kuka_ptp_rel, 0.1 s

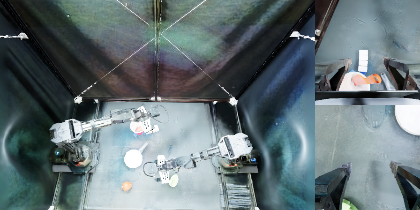R joints 10 12 23 4 21 0, -102 3 71, -13 53 -84, 98 17 -5, 64. L joints 22 3 7 -1 49 2, 173 26 203, 17 -48 -86, -94 -33 0, 64. Camera -226 7 1235, 45 -1 -89, 0 -100 2

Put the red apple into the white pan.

R: PTP_REL {A1 0.22, A2 2.19, A3 -3.52, A4 0.14, A5 1.44, A6 -1.00}
L: PTP_REL {A1 0.19, A2 3.46, A3 -3.44, A4 -0.01, A5 4.17, A6 0.33}
